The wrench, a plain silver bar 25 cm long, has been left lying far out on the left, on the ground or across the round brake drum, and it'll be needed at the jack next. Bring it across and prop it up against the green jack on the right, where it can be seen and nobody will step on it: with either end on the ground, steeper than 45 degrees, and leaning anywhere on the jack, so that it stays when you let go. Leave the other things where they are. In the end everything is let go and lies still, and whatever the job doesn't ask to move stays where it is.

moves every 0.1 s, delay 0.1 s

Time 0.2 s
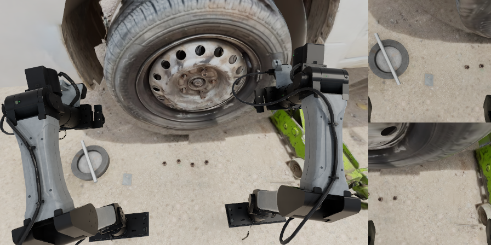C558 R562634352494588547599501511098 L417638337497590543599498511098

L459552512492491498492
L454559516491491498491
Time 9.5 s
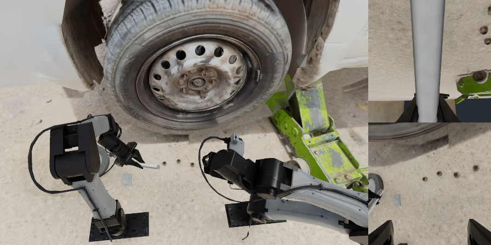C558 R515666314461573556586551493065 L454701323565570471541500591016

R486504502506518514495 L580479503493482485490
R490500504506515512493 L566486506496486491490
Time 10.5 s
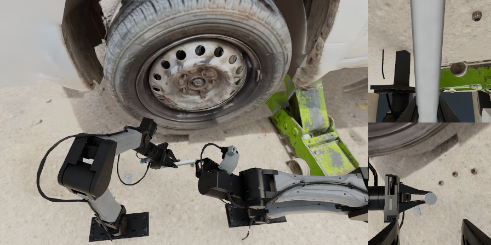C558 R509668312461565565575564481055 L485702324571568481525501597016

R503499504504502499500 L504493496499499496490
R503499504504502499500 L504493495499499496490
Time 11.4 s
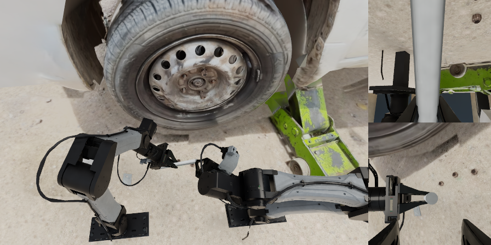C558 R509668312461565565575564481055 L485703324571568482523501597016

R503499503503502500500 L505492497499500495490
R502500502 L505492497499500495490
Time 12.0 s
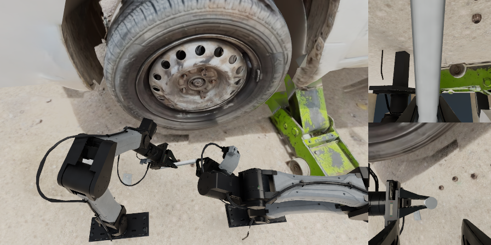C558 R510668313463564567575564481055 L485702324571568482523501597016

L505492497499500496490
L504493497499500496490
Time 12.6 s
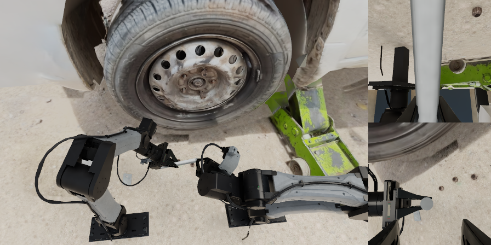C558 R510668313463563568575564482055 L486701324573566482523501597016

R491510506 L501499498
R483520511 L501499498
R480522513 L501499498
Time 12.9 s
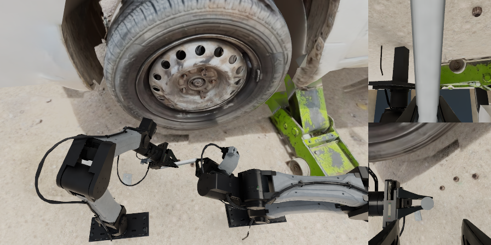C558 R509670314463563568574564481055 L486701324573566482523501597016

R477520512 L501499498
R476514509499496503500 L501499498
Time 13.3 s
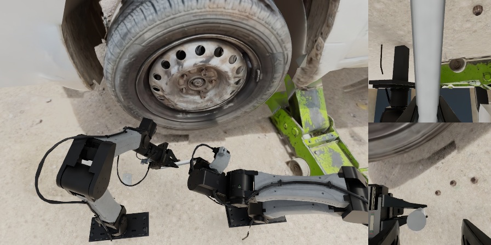C558 R504678318466564569576561480055 L486701324574565482523501597016

R482508504498496503500
R485507504498497502500
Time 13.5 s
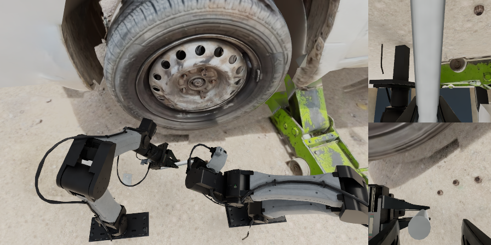C558 R502680319465563569576563481055 L486701324574565481523501597016

R489504502498497502500
R490505502498497501500
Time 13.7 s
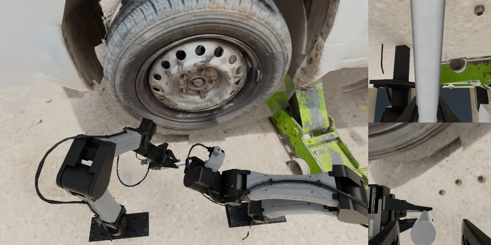C558 R501681320465563569575563481055 L486701323574565481523501597016

R492506502498497501500
R491508503498497500500
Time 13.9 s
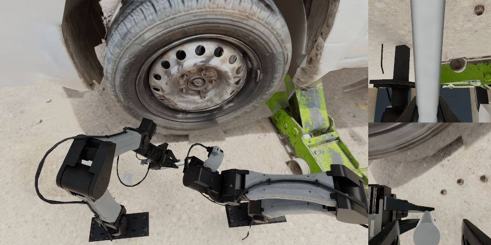C558 R500681320464563569575564481055 L486701323574565481523501597016

R492509503498497500500
R492506501498497500500
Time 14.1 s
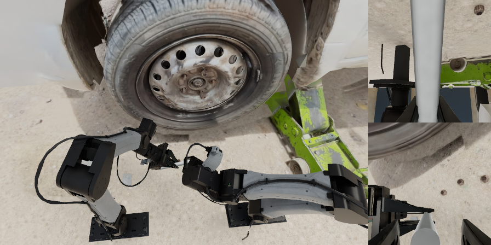C558 R499682321464563569575563481055 L486701323574565481523501597016

R494503500499497501460
R495502499499497501460
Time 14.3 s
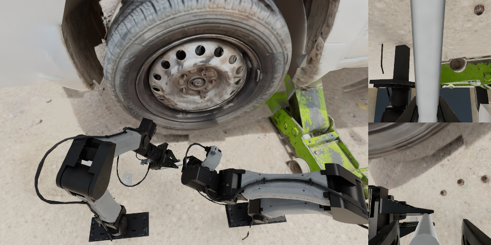C558 R498683321464563569575563481046 L486701323574565481523501597016

R496502499498497500464
R497503499498497499484
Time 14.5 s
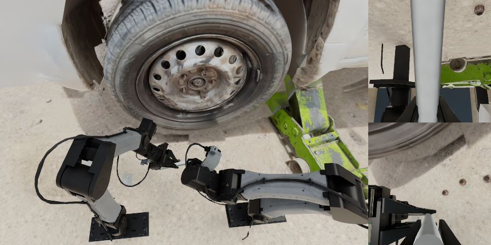C558 R498683321463562569574564482016 L486701323574565481523501597016

R497502499498497499486
R497502499498497499486
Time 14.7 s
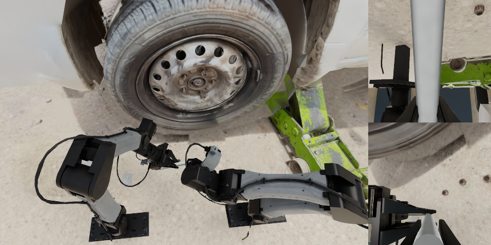C558 R498683321463562569574564482016 L486701323574565481523501597016

R497502499498497499486
R497502499498497499490
R497502499498497499490
R497502498498498499490
R498502498
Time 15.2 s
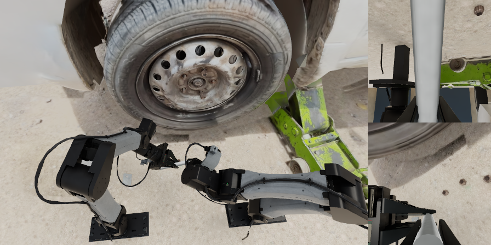C558 R498683322463562569574564482016 L486701324574565482523501597016

R498502498
R498502498
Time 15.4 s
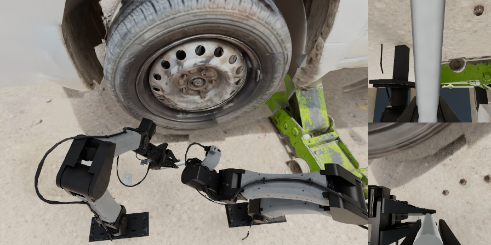C558 R498683322463562569574564482015 L486701324574565482523501597016

R498502498
R498502498
R498502498
R498502498
R498502498
R498502498
R499502498
R499501498
R499501498
R499502498
R499502498
R499502498
R499502498
R499502498 L501499500500500500540
R499502498 L501499500500500500540
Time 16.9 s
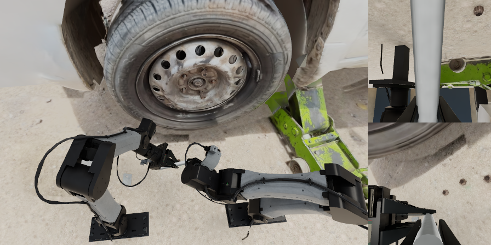C558 R498683321463563568575564482015 L486700323574565482523501597020

L500500501500500501531
R497489504503502505490 L495506504500498503500
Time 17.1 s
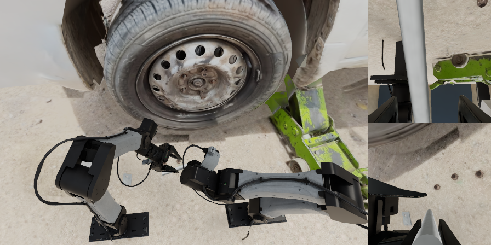C558 R499687320465568564579558482015 L488699323576562480525500597054

R495484506505503508490 L493508505500498505500
R495484506505503508490 L492509505500498505500
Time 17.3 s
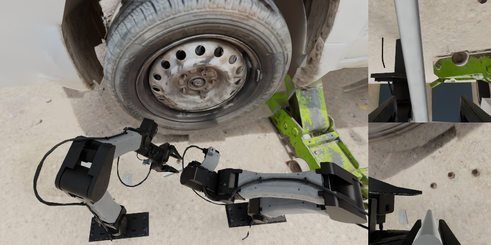C558 R499688319465569564580557482015 L488698322576562480525500597055

R495484507505503508490 L492509505500498505500
R508485511504504507490 L484502504500498505500
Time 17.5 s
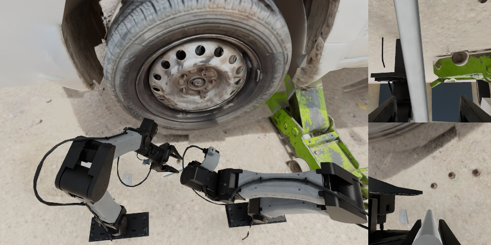C558 R499687319465569564580557482015 L488698322576561480525500597055

R520486515503505507490 L475495504500498505500
R545487522498511505490 L464485503500498505500
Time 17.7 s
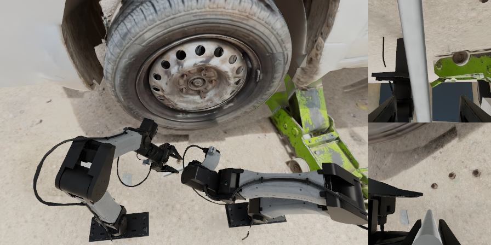C558 R500687320465568564579558481015 L488697322576561480525500597055

R562491524493515501490 L455478503500498505500
R573496523488517498490 L456480498499499506500
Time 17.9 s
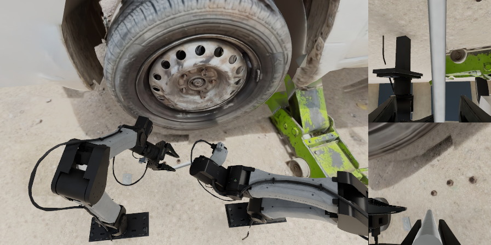C558 R507684325467568565575561475015 L483693324577561482524498597055

R576501519485516495490 L461485493497501506500
R574503512483513495490 L470493489496502506500
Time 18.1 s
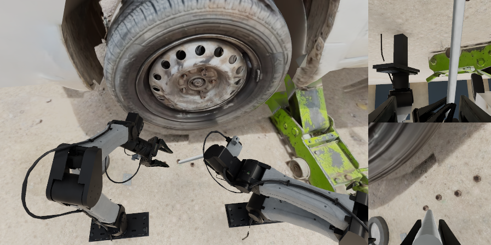C558 R525685332481574564571556456015 L477687325578561485522496597055

R569499508484511497490 L475498490496502507500
R565494504486508499490 L480503492496501507500
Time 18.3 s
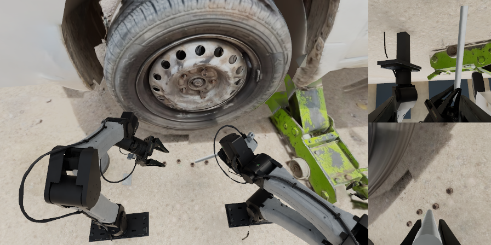C558 R536687333490580559567549445015 L475685324578561484523497597055

R563492502487507500490 L484506495497501507500
R563493497487506499490 L486509498498500507500
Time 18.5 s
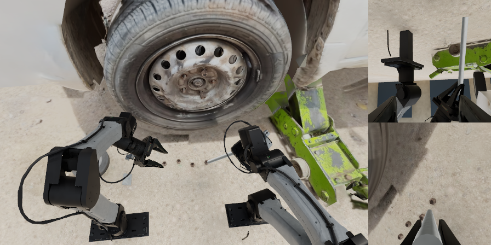C558 R549687334497585552560543433015 L474684323578560483524498597055

R562495493487506499490 L486510499498500507500
R562498486487506498490 L487510500498499508500
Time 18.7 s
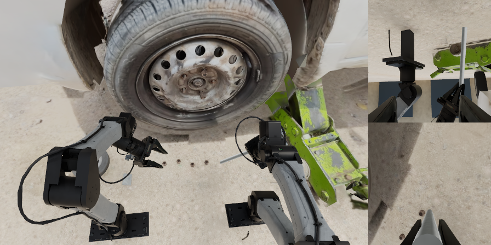C558 R562686334504589545553536424015 L474684322578560482524498597055

R563500481487506498490 L487510500498499508500
R563499476487507497490 L487510500498499508500
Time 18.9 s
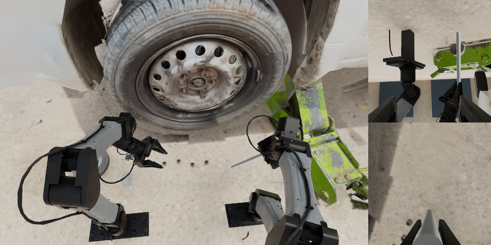C558 R574688331508593535546528416015 L474684322578560482524498597055

R564499473487508497490 L487511500498499508500
R565501471487509496490 L487511500498499508500
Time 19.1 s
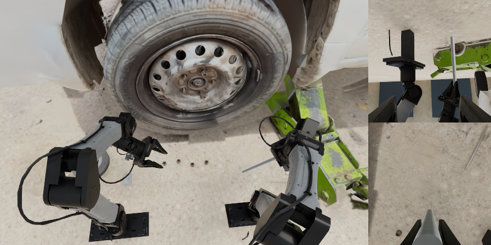C558 R586689327511596527539521410015 L474684322578560482524497597055

R568502469486510495490 L487511500498499508500
R571504471486510495490 L487511500498499508500
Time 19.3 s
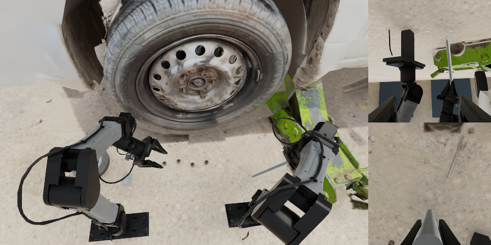C558 R599690321513598517530512406015 L474684322578560482524497597055

R575504475487509494490 L487511500498499508500
R573503483491505494490 L488510500497499507500
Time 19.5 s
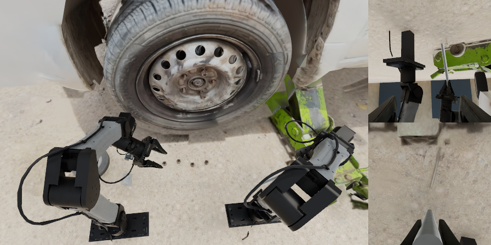C558 R607692318514598511525507404015 L473684322577561482524498597055

R569503489495501494490 L491508500498500505500
R557502497498498495490 L494506500498500504500
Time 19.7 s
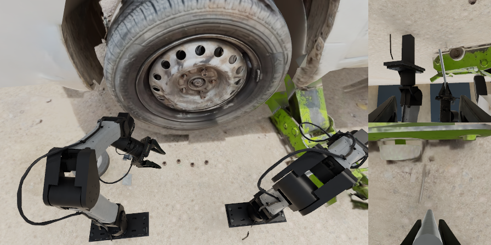C558 R619693315516599506521502402015 L472685322576563483523499597055

R547502502499497497490 L496505500
R532500505499497498490 L497505500
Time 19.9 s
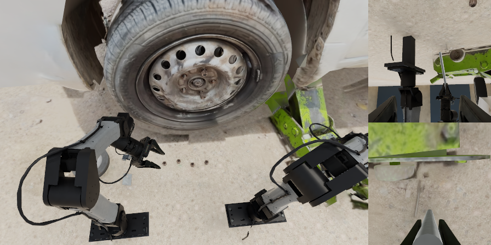C558 R628695315518598505521501402015 L471685322575564482523499597055

R523499504 L497505500
R512498502 L498504500
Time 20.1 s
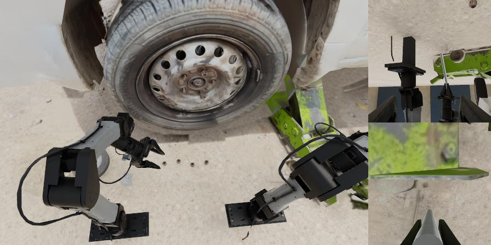C558 R633695316519598505523500403015 L471685322575564482524499597055

R506497500 L498504500
R503497499 L498504500
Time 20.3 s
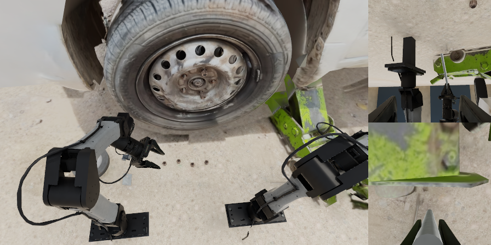C558 R635696317519598505524500403015 L471685322575564482524499597055

R502497499 L498504500
R502497499 L498504500
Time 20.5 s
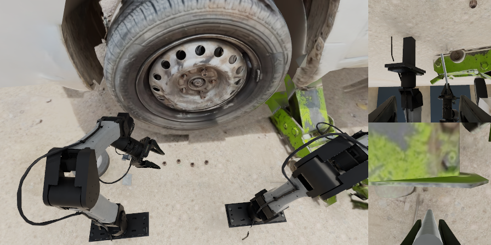C558 R635696317519598505524500403015 L471686322575564482524499597055

R502497499 L498504500
R502497499 L498503500
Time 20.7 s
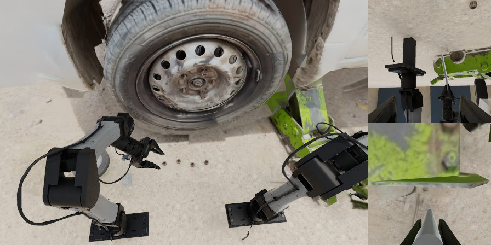C558 R635696317519598505525500403015 L471686322574565482524500597055

R502497499 L499502501
R502497499 L499502501
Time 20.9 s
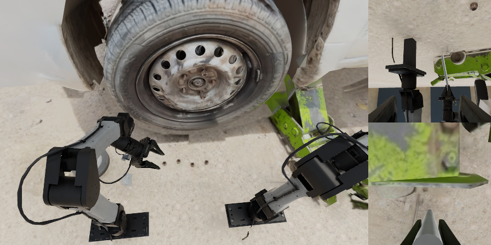C558 R635695317519598505524500403015 L471686322574565482524500597055

hold
hold
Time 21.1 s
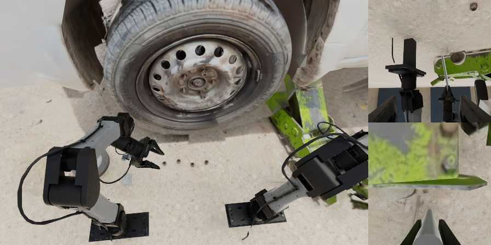C558 R636695317520598505524500403015 L471686322574565482524500597055

R498501499
R498501499
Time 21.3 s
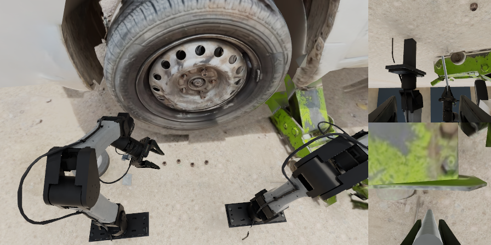C558 R636695317520598505524500403015 L471686322574565482524500597055

R498501499
hold
